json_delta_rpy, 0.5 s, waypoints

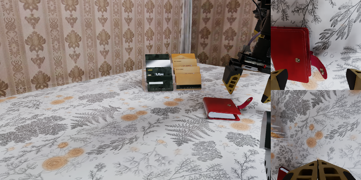R 255 -277 170, 45 8 -89, -57 -74 -35, 0. L 183 -28 54, 21 11 -97, -78 -58 -23, 79. Camera -8 536 228, 69 -65 -30, -69 -73 0

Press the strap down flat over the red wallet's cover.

{"right": {"rotation": {"roll": -0.2, "pitch": 0.3, "yaw": 0.1}}, "left": {"position": {"x": 7.0, "y": 1.6, "z": -4.0}, "rotation": {"roll": 6.3, "pitch": -3.9, "yaw": 0.6}, "grip": 0.85}}
